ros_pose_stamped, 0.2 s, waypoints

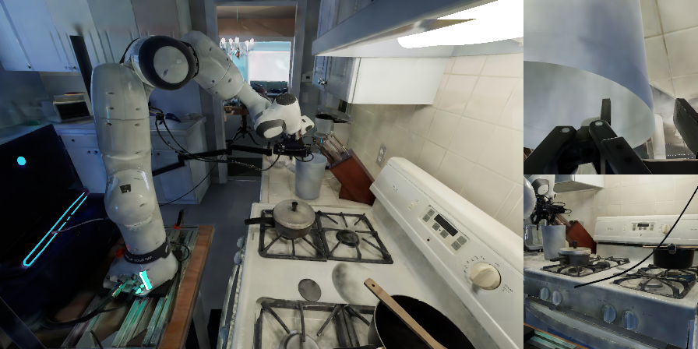R 526 419 190, 26 47 -84, -92 39 -7, 49. Camera 348 -495 582, 1 89 -46, 100 -1 0
pose: {position: {x: 0.5265, y: 0.4194, z: 0.1900}, orientation: {x: -0.538, y: 0.795, z: 0.129, w: 0.251}}
gripper: {position: 0.0486}

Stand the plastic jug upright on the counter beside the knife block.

pose: {position: {x: 0.4925, y: 0.3685, z: 0.2477}, orientation: {x: -0.539, y: 0.795, z: 0.129, w: 0.247}}
gripper: {position: 0.0484}
